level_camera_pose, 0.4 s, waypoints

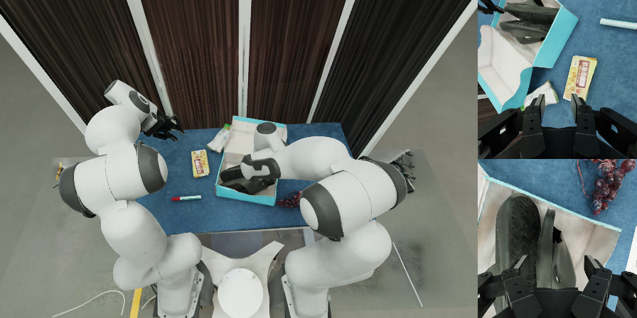R 105 1029 553, 4 100 -4, 20 -5 -98, 68. L -271 906 695, 54 84 2, -77 50 -39, 34. Camera 1164, 0 85 53, 100 0 0
R526757388504600496520495402068 L432726424554584502423550461034

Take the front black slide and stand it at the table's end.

R526772389505600502519501402068
